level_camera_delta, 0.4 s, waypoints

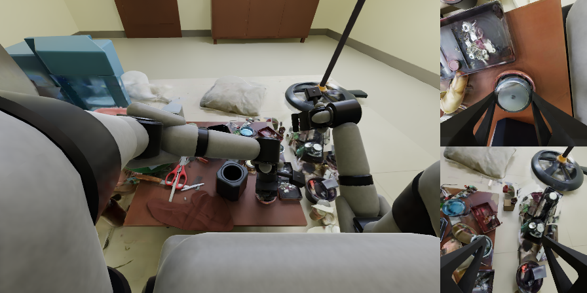R 338 399 528, 11 66 74, 98 -18 1, 89. L 173 538 304, 20 98 -5, -27 1 -96, 54. Base. Camera 578, 0 72 70, 100 -1 0

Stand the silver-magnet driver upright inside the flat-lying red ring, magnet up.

R500500500 L493505501497499490489 B500500500
